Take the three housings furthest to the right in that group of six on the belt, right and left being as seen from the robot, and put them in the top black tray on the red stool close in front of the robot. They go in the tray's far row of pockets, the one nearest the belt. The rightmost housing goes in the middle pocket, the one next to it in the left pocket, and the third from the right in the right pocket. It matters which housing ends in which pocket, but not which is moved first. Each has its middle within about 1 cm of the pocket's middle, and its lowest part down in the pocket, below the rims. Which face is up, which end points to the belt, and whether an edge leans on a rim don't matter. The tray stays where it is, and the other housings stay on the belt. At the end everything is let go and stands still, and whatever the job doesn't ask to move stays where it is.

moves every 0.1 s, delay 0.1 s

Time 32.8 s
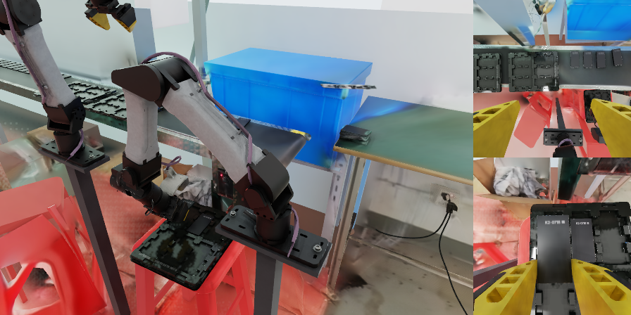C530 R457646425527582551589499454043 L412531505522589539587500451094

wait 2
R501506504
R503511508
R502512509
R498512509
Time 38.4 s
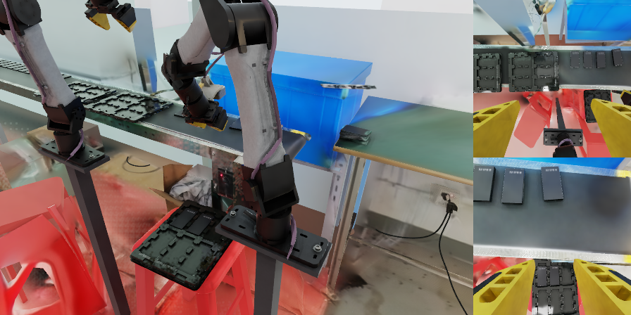C530 R484590457529583548589495455051 L412531505522589539587500451094

R506496535503496504500
R508495536503496504500
R507495538503495504500
R510496544504495504500
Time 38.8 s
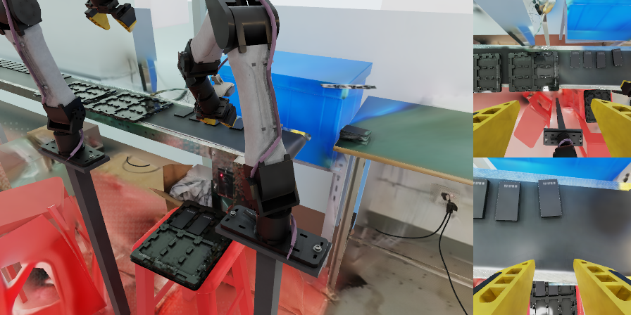C530 R491591466529584547589495455051 L412531505522589539587500451094

R506496535504496503500
R509495535504496503500
R507495537504495503500
R508494540504495504500
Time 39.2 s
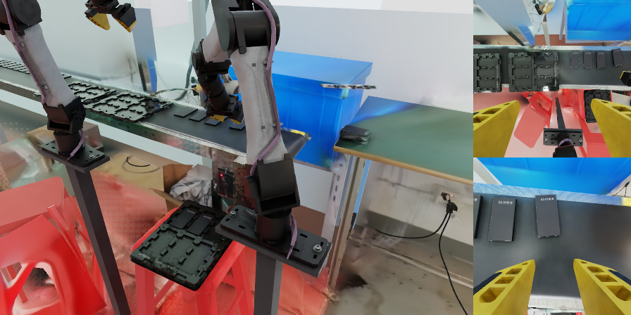C530 R497592475528584547590495456051 L412531505522589539587500451094

R508494537504496504500
R507494531504497503500
R502494527504496503500
R499495524504496503500
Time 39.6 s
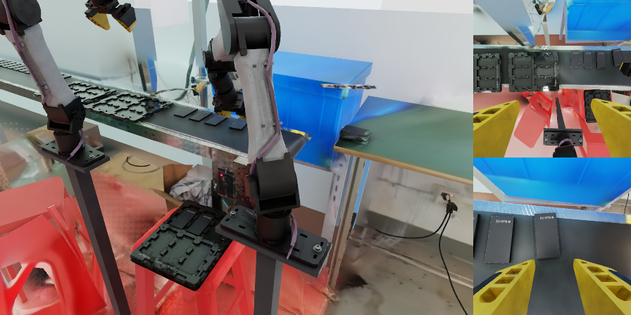C530 R503592483527584547590496456051 L412531505522589539587500451094

R498495522503496503500
R498494520503497503500
R498494519504498503500
R498494516503498503500
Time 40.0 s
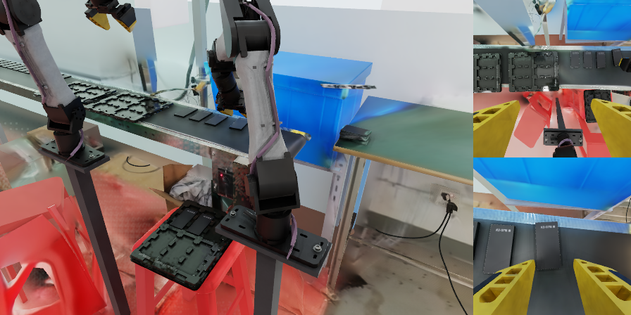C530 R504592487527583548590496457051 L412531505522589539587500451094

R498496515503498503500
R498496516503498503500
R497495514503498503500
R495494512503498503500
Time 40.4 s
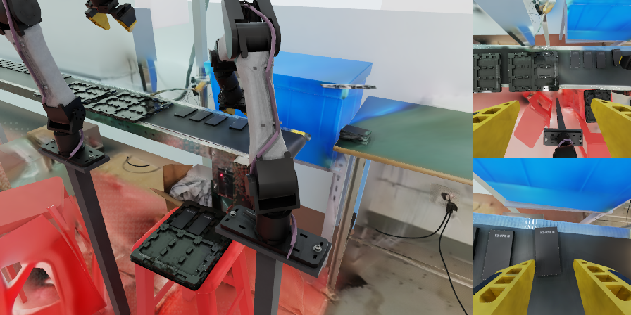C530 R506593489526584548590496457051 L412531505522589539587500451094

R494494510503498503500
R494494509503498502500
R494495509503498502500
R494495509503498502500
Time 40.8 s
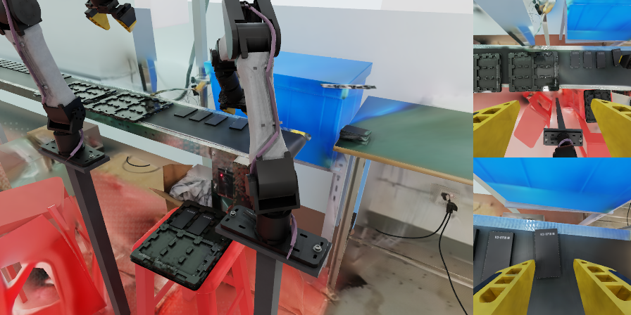C530 R506593489526583549591497458051 L412531505522589539587500451094

R494495508502499502500
R495496506
R497498503
hold
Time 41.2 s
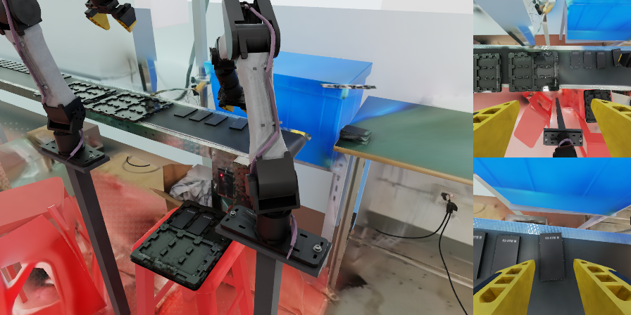C530 R505591491524583550591499458051 L412531505522589539587500451094

R499501499
hold
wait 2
R501509502500499500513
R501516505500498500513
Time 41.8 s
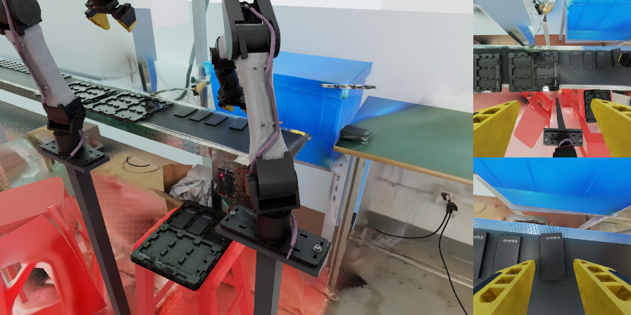C530 R505591492524583550591499459057 L412531505522589539587500451094

R500517506500498500507
R501519505
R502516504
R503513504
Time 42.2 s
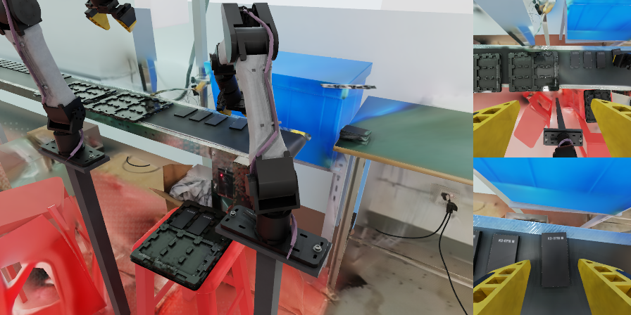C530 R504597493523583550592499460063 L412531505522589539587500451094

R503512503501499500500
R504512502
R504513501
R504514500
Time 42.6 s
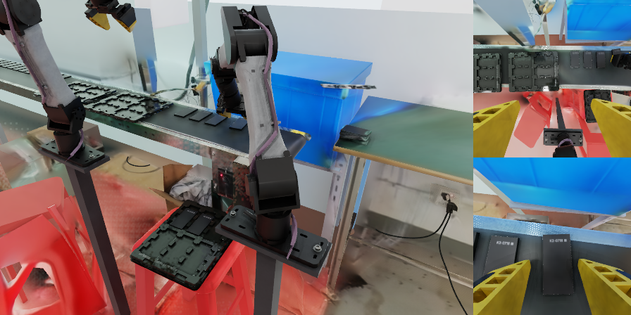C530 R504599494522583551592500461063 L412531505522589539587500451094

R503514499
R503513498
R503510498
R503507498
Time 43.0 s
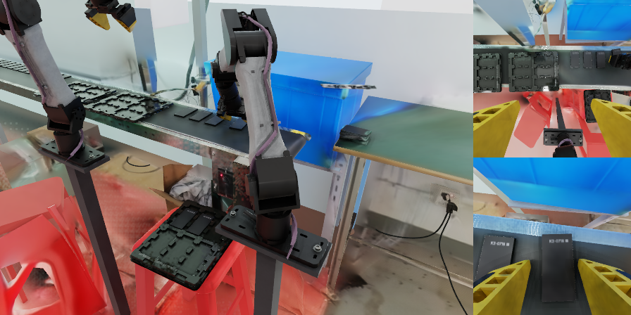C530 R504601494522583551592500461063 L412531505522589539587500451094

R503505499
R503505499
R503505498
R502503499
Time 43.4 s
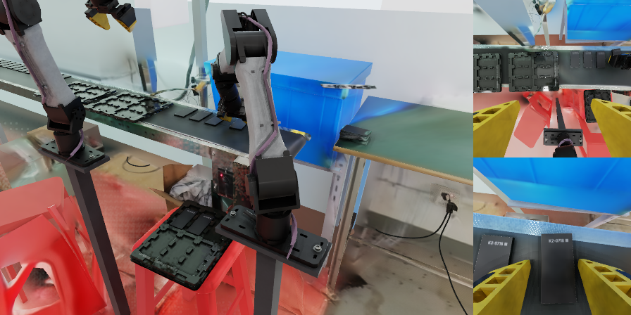C530 R504602494522583551592500461063 L412531505522589539587500451094

R501502499
hold
hold
hold
R500500500500500500466
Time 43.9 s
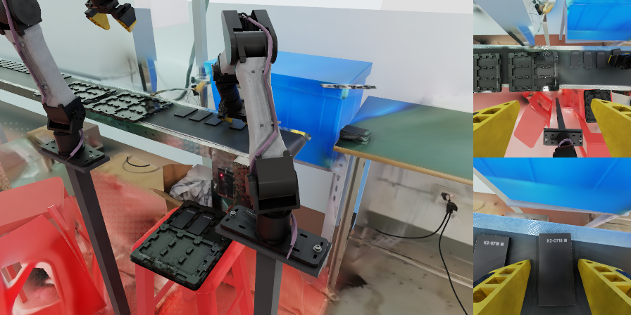C530 R505603494522583551592499461063 L412531505522589539587500451094

R500500500500500500466
R500500500500500500482
R500500500500500500487
R500500500500500500487
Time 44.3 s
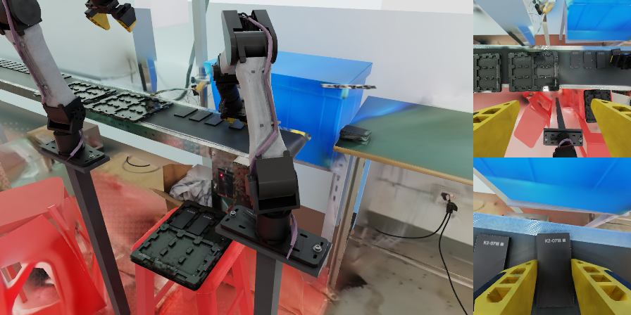C530 R505603494522583551592499461043 L412531505522589539587500451094

R500500500500500500487
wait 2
R500492500
R500485500
R500467498
R499448497
R495443485
R491441474504500501490
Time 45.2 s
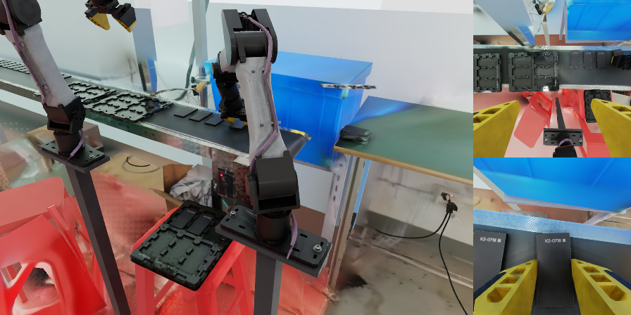C530 R505600492523585547592497461043 L412531505522589539587500451094

R488445464505501501490
R490461472503501501490
R487475470
R489484466502503499490
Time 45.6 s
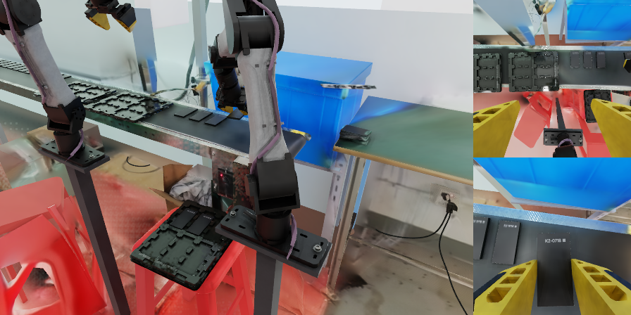C530 R502589483521584550592499462043 L412531505522589539587500451094

R489486456502503499490
R490478470505503500490
R490473474508504500490
R491474473509505500490
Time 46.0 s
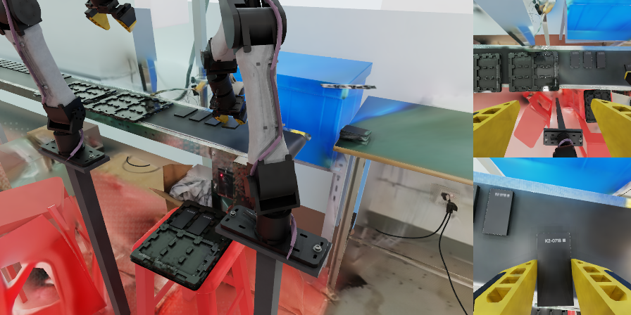C530 R499591470522586546592497462043 L412531505522589539587500451094

R490479464507505500490
R491480472507504500490
R491479474507504500490
R492480471507505500490
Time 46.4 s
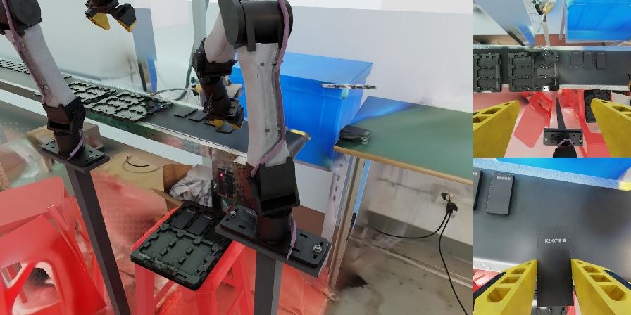C530 R496590458523586546592497461043 L412531505522589539587500451094

R491482463506505500490
R493482471506504500490
R494484470506505500490
R495488466505505499490
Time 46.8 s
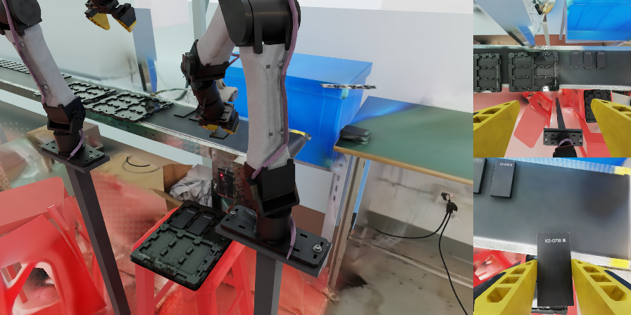C530 R492589448522585548592499460043 L412531505522589539587500451094

R494491458504505499490
R495489468504505499490
R497493470505505499490
R498498469505506499490
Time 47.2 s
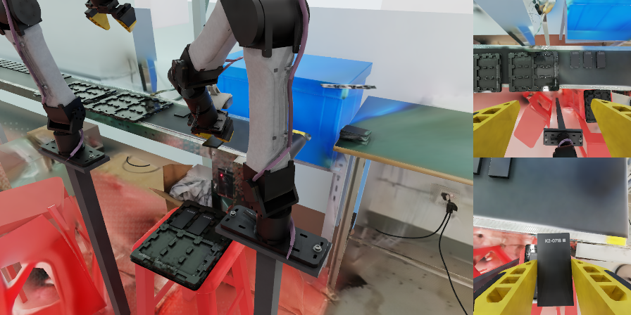C530 R488590437523585548591499459043 L412531505522589539587500451094

R497504461504505498490
R498500471505505499490
R500504476505506500490
R501510478506506500490
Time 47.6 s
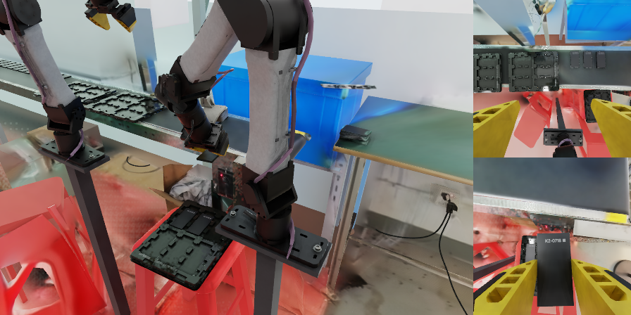C530 R486595426524585547591497459043 L412531505522589539587500451094

R499518476506505500490
R497512483506504500490
R498517490506505500490
R499523495506505500490
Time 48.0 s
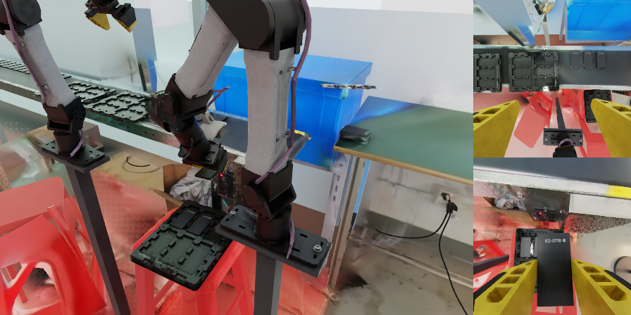C530 R485603418525585547590498457043 L412531505522589539587500451094

R500532493505504499490
R500524495505503500490
R498523501506502501490
R497525506507502502490
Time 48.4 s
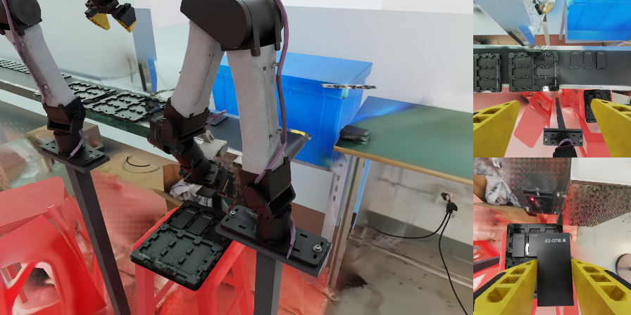C530 R486614414526585546589497455043 L412531505522589539587500451094

R498534507507502501490
R499525506506501500490
R497524509507501501490
R495524512508501502490
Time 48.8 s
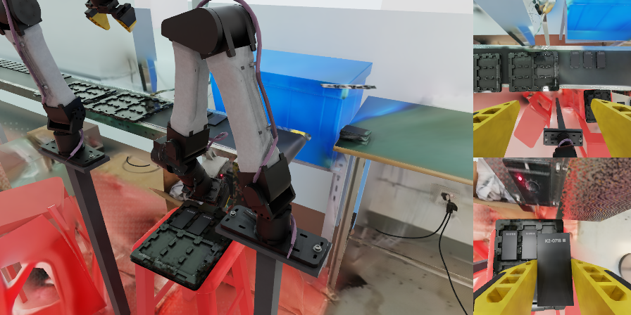C530 R486626414527585546589496455043 L412531505522589539587500451094

R497529511507501501490
R499525510506501500490
R497517511506501501490
R496512512506500501490
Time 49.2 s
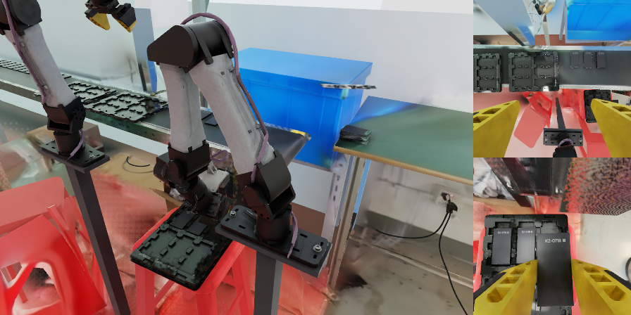C530 R486637414526585546589497455043 L412531505522589539587500451094

R496510512506500500490
R498508512505500499490
R498505511505501499490
R499503510505501499490
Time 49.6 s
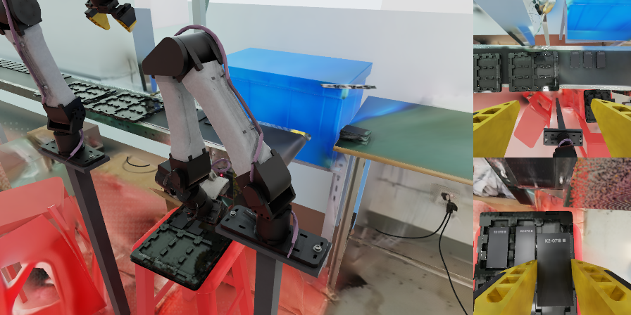C530 R486642415525584548589499455043 L412531505522589539587500451094

R500503508504501498490
R502504507504501498490
R502504507503501497490
R502501507503501497490
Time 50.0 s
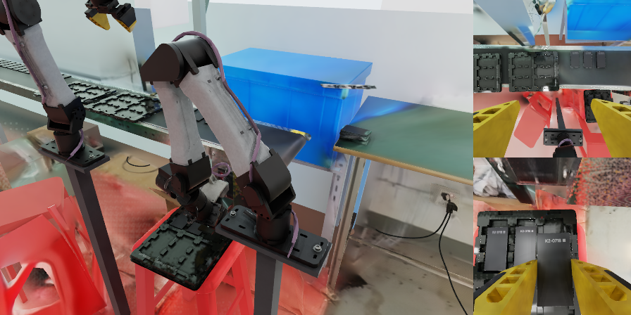C530 R485645415524584548589501455043 L412531505522589539587500451094

R502498507503501497490
R502496506503500497490
R503496505503500497490
R504496505503501497490
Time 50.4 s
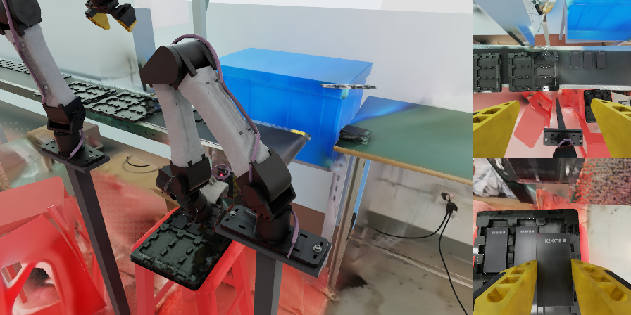C530 R485646416523584549589501455043 L412531505522589539587500451094

R505496504503501497490
R504496504502501497490
R502497503
R501498502
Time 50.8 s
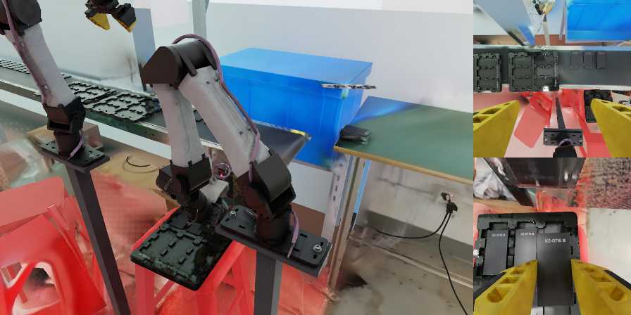C530 R485645417525583550589501454043 L412531505522589539587500451094

hold
R502499499
hold
hold
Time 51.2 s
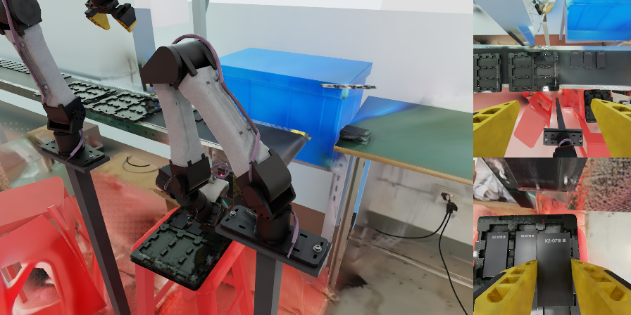C530 R486645417526582551589500454043 L412531505522589539587500451094

hold
hold
hold
R502506505
R505512508
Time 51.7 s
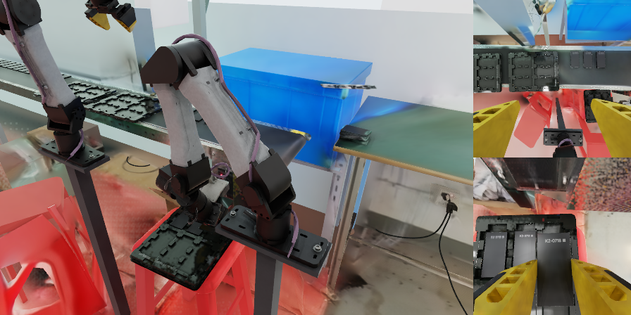C530 R486645417527582550589499454043 L412531505522589539587500451094

R504513509500501500490
R501516507
R497515506
R498514504
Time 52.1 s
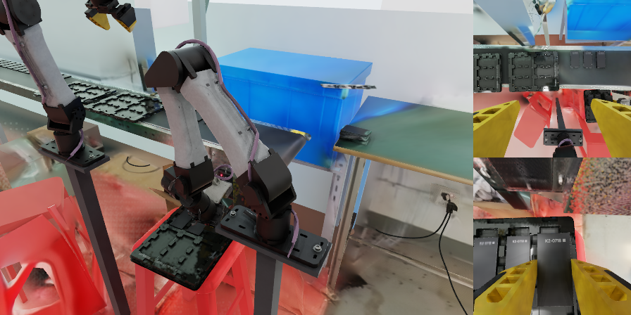C530 R488649419529582549588497453043 L412531505522589539587500451094

R499513504
R498511503
R497511503
R497512502
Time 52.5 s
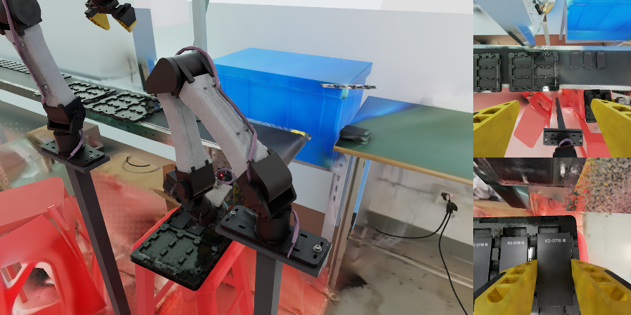C530 R489651420529582549588497453043 L412531505522589539587500451094

R497512501
R498510501
R498506501
R497504501
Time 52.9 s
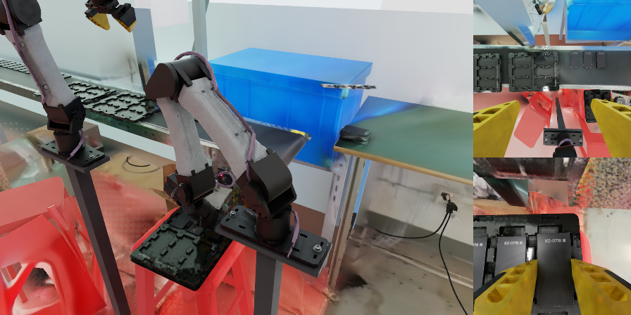C530 R489653420529582549588497453043 L412531505522589539587500451094

R497504500
R497504500
R497504500
R498504500
